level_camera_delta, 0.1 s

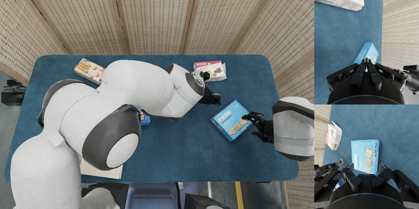R 423 762 187, -28 89 35, 56 45 -69, 85. L 299 778 301, 77 62 -16, 61 -79 -10, 1. Camera 873, 1 94 35, 100 -1 0

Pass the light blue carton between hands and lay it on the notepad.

R505513503502501501499 L516518512502498500499
